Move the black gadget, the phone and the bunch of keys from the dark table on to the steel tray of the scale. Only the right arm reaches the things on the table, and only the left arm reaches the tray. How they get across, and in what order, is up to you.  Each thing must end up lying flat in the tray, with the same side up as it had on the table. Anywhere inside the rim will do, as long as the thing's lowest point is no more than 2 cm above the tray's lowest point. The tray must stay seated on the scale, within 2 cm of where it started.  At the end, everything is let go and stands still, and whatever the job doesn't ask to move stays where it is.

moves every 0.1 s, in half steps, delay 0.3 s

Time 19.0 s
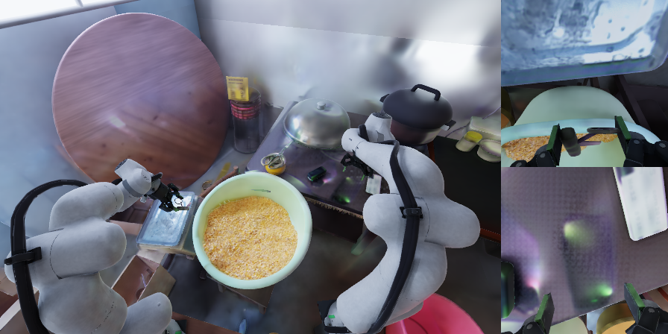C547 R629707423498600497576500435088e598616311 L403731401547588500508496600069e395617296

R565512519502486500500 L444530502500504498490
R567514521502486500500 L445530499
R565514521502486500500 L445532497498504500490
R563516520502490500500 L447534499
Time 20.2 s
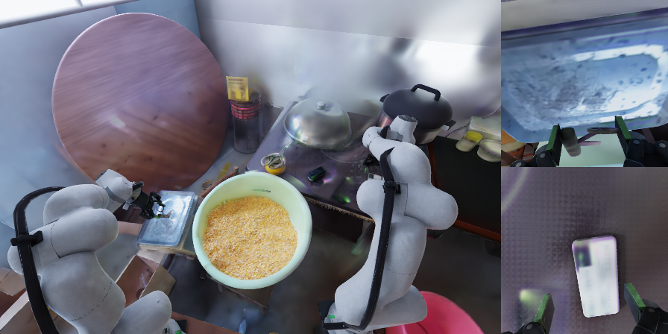C547 R663716432500600500588500453088e604626329 L375747400547588498512495599069e382625307

R509502505 L494508499
R511504505 L494510499
R511506505 L492512499
R513508506 L490516499
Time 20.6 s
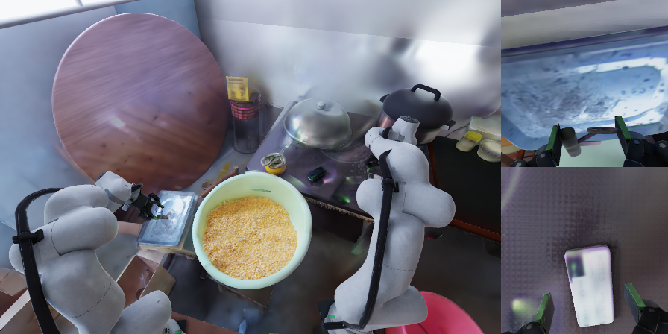C547 R666718433500600500588500453088e605628332 L372750400547588498512495599069e380627309

R511508505 L492514501
R506504503 L496506501
R503500504
R503498504
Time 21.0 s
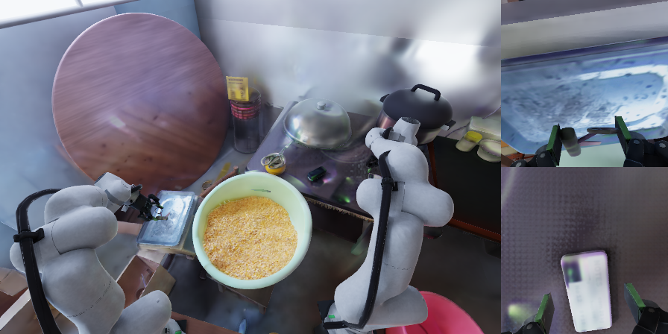C547 R668719433500600499588500453088e606629333 L371752400547588498512495599069e379627309

R503498504
hold
hold
hold
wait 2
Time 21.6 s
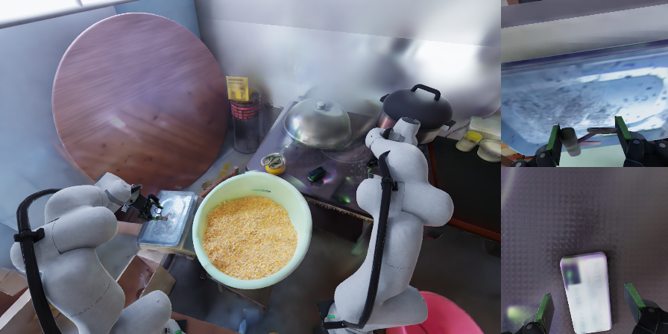C547 R669720433500600500588500453088e606629333 L370752400547588498513496599069e379628310

hold
R500514500 L498514498
R498528500 L494528497
R498538500 L494538499
R498534500500498502500 L496534501502500500490
R500524500 L500526502
R500520500 L500522502
R498512500 L500514502
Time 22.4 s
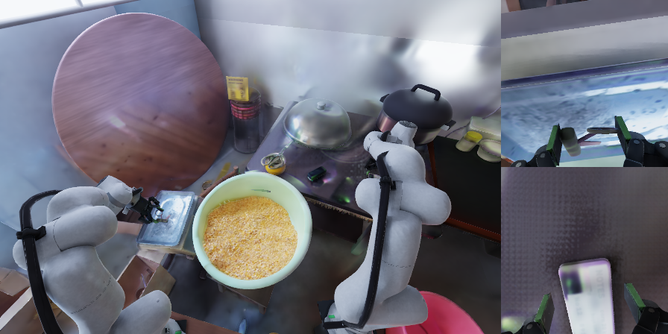C547 R668725434500600500588500453088e606631335 L370758400547588497513496599069e377630312

R498506498 L500506502
R500500498500500500460 L500498502502498500514
R500500498500500500460 L502500502502498500513
R500500498500500500460 L502500500500500500513
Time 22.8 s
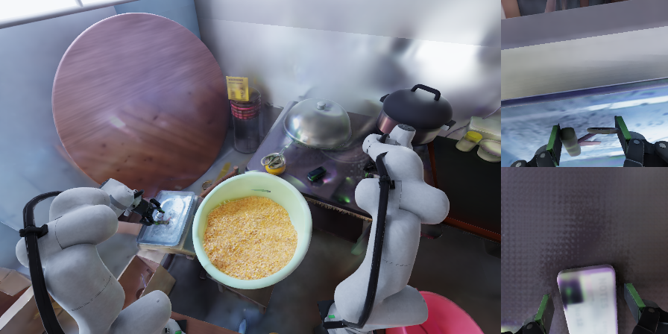C547 R668729434499600500589501454088e606632336 L369762400547588498513496599069e376631313

R500500498500500500460 L502498500500500500508
R498482498500500500460 L502482500
R496464497500500500460 L504468497
R477440491500500500460 L522442497
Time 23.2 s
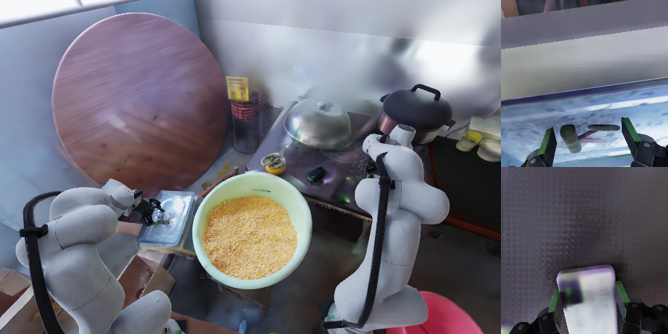C547 R669729434499600500589501454066e606631335 L370762400547588498512495599082e376631313

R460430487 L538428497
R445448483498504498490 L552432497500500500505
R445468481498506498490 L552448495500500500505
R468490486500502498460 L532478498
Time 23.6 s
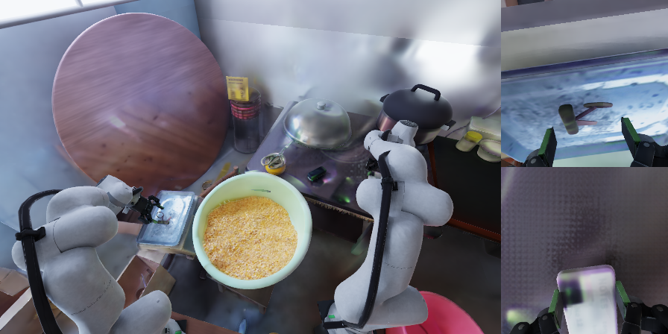C547 R666721433499600500589501454066e605629332 L372753400547588499512495599082e379628310

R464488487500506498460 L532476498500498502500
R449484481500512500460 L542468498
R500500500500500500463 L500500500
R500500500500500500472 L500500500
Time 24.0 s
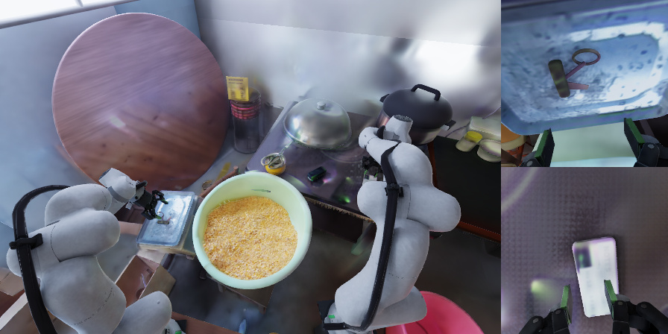C547 R656714431499600500587501451041e602624326 L381744400547588499512495599087e385623304

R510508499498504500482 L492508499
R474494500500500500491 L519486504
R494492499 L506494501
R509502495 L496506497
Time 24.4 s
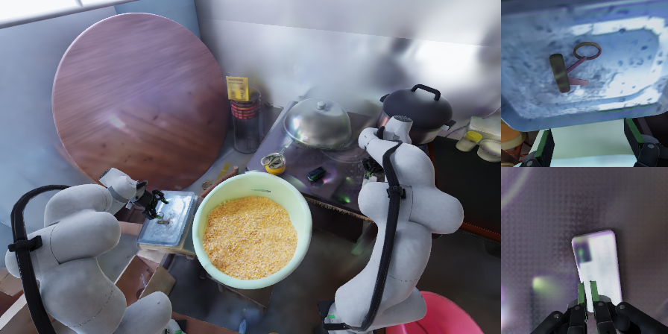C547 R653714429499600500586501449005e602622324 L382742399546589499512495599087e387622303

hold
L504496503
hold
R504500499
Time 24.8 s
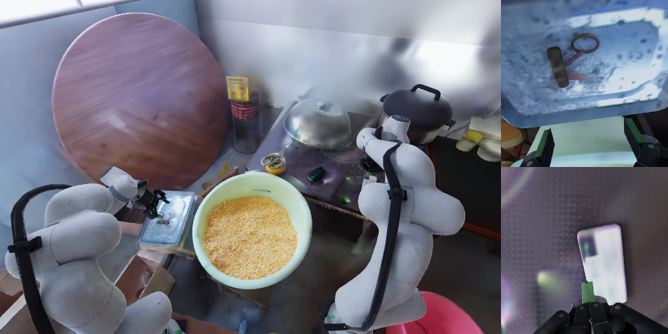C547 R651713429499600500586501449000e601622323 L384741399546589499512495599087e387621303

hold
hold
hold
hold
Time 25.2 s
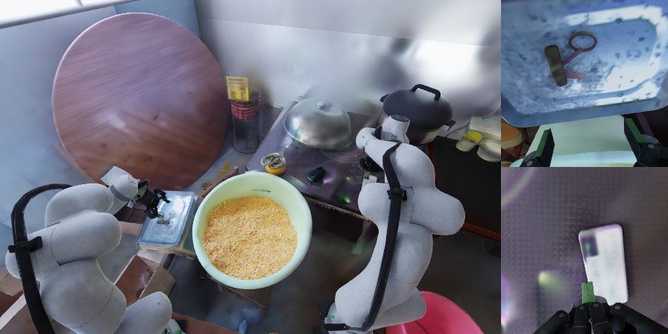C547 R651713429499600500586501448000e601622323 L384741399546589499512495599087e388621303

R512498502500498500540
R523498507500496498540
R531504508498494498540
R527510508498492500540
R519510508500494500540
R515508506502496500540
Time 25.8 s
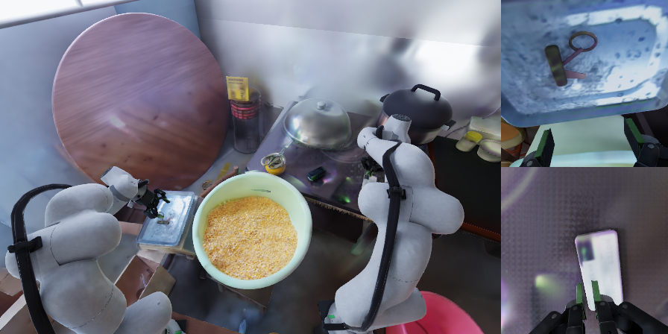C547 R654713430500600500587500450018e602622324 L384741399546589499512495599087e388621302

R511508505502498500540
R511510505500500502539
R509508505500500502529
R505506505500500500520
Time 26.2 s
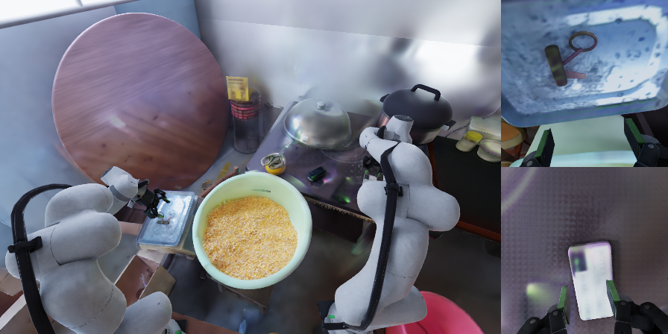C547 R659715431501600500589499454054e603624327 L384741399546589499512495599087e388621302

R502510502500500500512
R506514501
R504510501
hold
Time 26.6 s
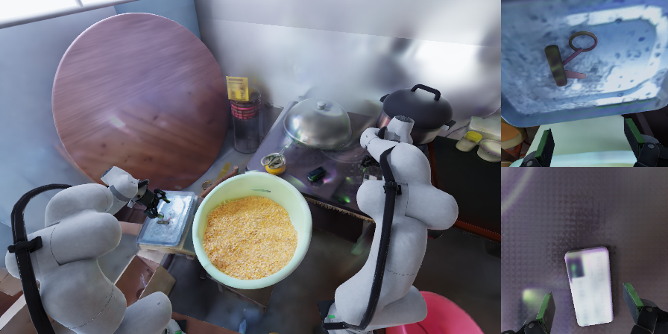C547 R660717432501600500589499454087e603625329 L384741399546589499512495599087e388621302

hold
hold
hold
R500514500 L500490500
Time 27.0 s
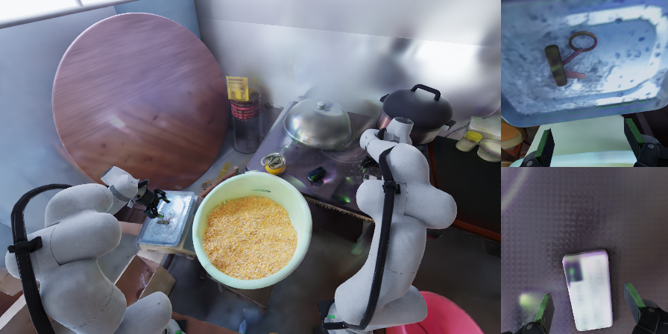C547 R661718432501600499589499454088e603626329 L384741399546589499512495599087e388621302

R500528500 L502482500
R502538502 L508466499
R500536502 L514458498
R500528502 L526454499
R500524500 L536458499
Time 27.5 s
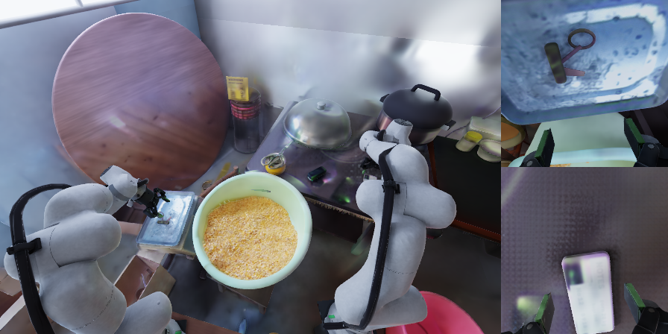C547 R661722432500600500589499454088e603626330 L384738400546589499512495599087e389620301

R500514502 L540468499
R500508502 L538474497
R500502502500500502460 L536478495
R500502500500500502460 L538478497498498502500
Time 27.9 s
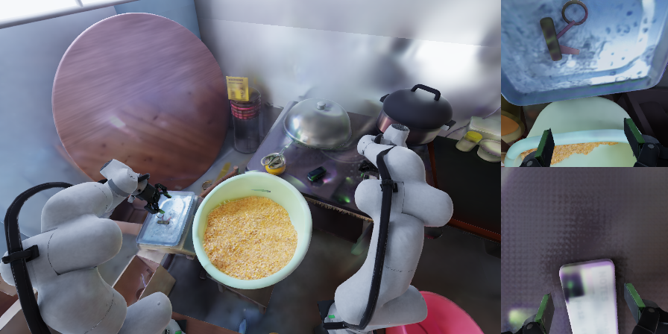C547 R661727432500600500589499454088e604628331 L390729400546589499512495599087e392618297

R500502500500500500460 L540480497
R498500502500500500460 L540480497500498502500
R498482500500500500460 L538484499500498502500
R498464500500500500460 L538484499501498504500
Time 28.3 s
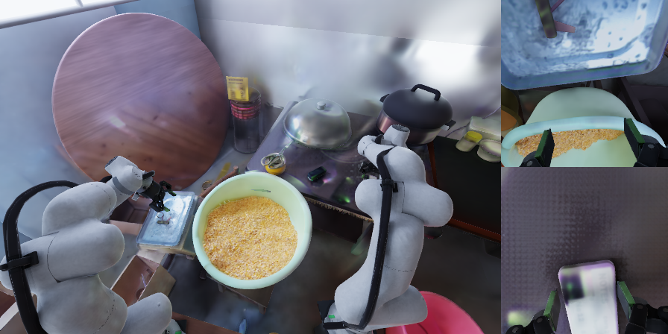C547 R661728432500600500589500454070e604628331 L398725399545589499511495599087e396616293

R481444492498500500460 L538484499499498504500
R464440487 L534486497499496504500
R466458488 L522492497
R464472485500502500490 L526492499
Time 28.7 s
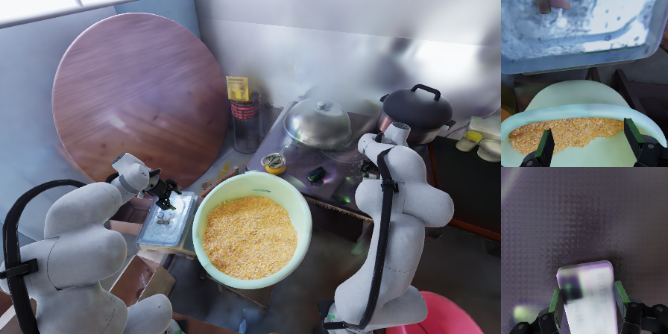C547 R660723433500600500589500454066e603627330 L407721399544590500510495599087e399615290

R455478480500506500490 L534488497500498502500
R435472479500510500490 L544482498501496504500
R431474479502512498490 L542484498
R440484478500512498490 L538486499498498502500
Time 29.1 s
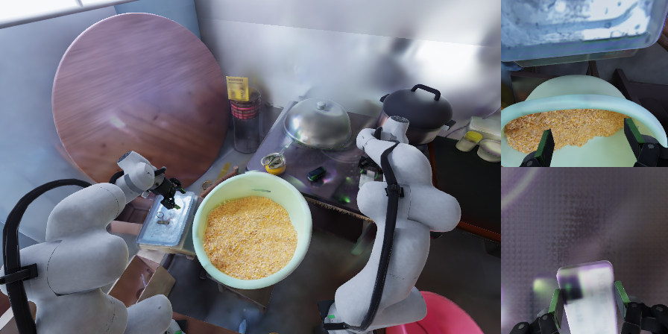C547 R652715431499600499588500453066e601623325 L413718398542591500508496600087e402614288

R441486480500514498490 L538488499498498502500
R437486480500518500490 L542486498499498504500
R437486478500518500490 L540486499
R438490476500516500490 L538488499499496504500
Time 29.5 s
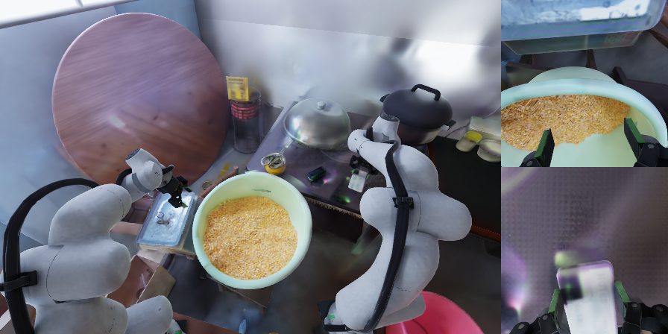C547 R638711427500600500583500445066e599618316 L422715398541591501506496600087e404614285

R437490478502516500490 L538488499
R437492480502516500490 L540486499501498504500
R437492478500516498490 L540486499501498504500
R437494478500518498490 L540488499499498504500
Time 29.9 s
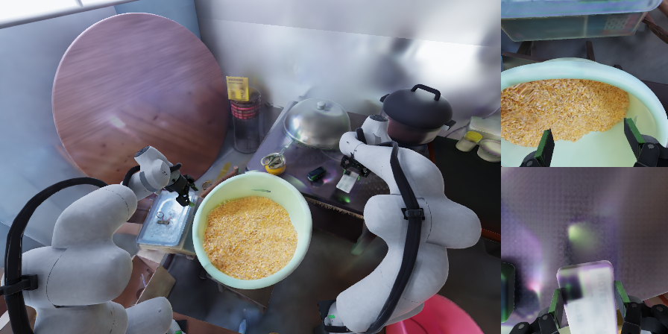C547 R624708423499600500576500435066e597615309 L431712397539592501504497600087e406613283

R437494480500518500490 L540488499499498504500
R437494478502516500490 L538488499499496504500
R439494480502516500490 L538488499
R437496478500516498490 L540490499499498504500
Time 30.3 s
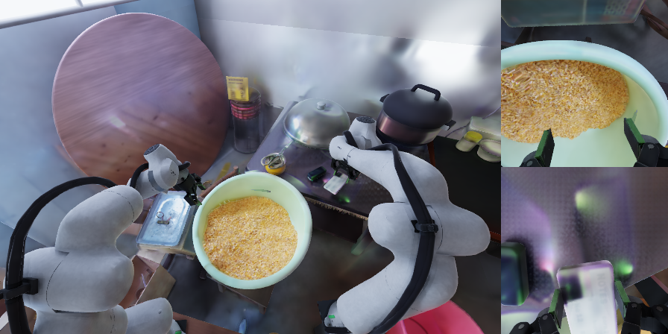C547 R610707419500600500566500425066e597613303 L440710397537593501503498600087e408613281

R437496480500518500490 L540490501
R437496480500518500490 L542490500499498504500
R437494478502516500490 L540490501499496504500
R437496478500516500490 L540490501
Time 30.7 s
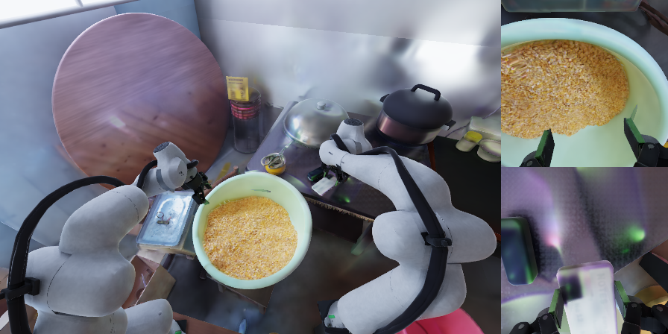C547 R596707415500600500556500417066e596612298 L448707396535594501501498600087e410613280

R437498480500518500490 L540490501501498504500
R437498482500518500490 L541492503
R435496481500516500490 L543492502499498504500
R437496478502516500490 L543492502499496504500
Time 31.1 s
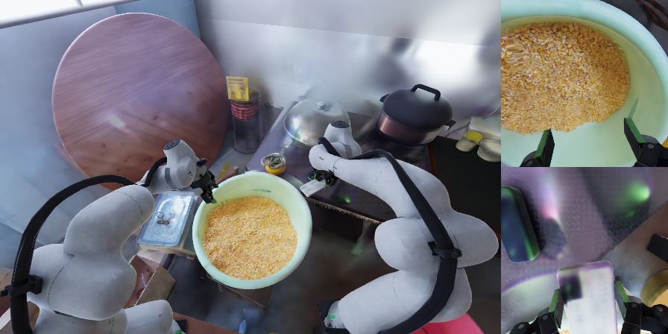C547 R583706412500600500545500411066e595612295 L457705396532595502498499600087e411613281

R437498478500518500490 L540492501
R437500480500518500490 L540492501498498502500
R435500483500516500490 L541494503499498504500
R437500482500516500490 L543494502
